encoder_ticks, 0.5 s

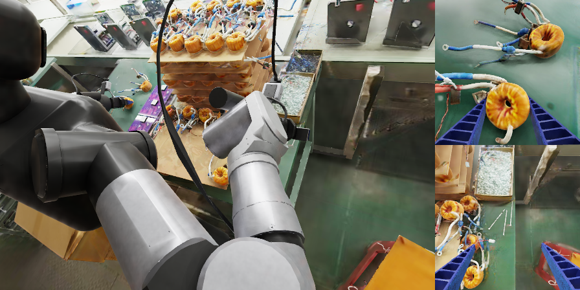R joints 46 -79 -33 -145 -53 51 -48, 292 -371 199, 58 2 -81, 3 -100 0, 103. L joints 1 63 -16 -85 29 25 45, 408 527 30, 68 19 -71, 28 -96 0, 61. Camera -40 -526 746, 36 47 -81, 39 -86 -33
2572,1147,1676,398,1441,2627,1497,103,2057,2762,1861,1078,2382,2338,2556,61

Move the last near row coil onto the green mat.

2572,1147,1676,398,1441,2627,1497,103,2058,2764,1864,1073,2379,2341,2554,85
